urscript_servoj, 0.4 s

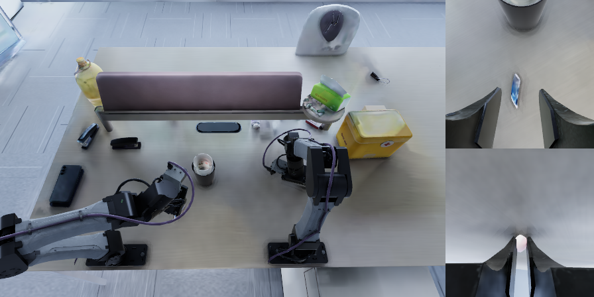R joints -1 105 57 -48 15 -65, 256 -389 11, -11 -25 -96, 90 -43 1, 11. L joints -66 55 38 -29 -26 -25, 162 98 135, 65 -39 -65, -50 -86 1, 46. Camera -177 -48 954, 55 -1 -84, -1 -100 0
servoj([-0.0205, 1.8330, 0.9971, -0.8422, 0.2569, -1.1365]) # right
rq_move(222) # right
servoj([-1.1498, 0.9620, 0.6583, -0.4988, -0.4558, -0.4401]) # left
rq_move(119) # left

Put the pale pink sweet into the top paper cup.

rq_move(255) # right
servoj([-1.2995, 0.8639, 0.3880, -0.4911, -0.5229, -0.6148]) # left
rq_move(120) # left
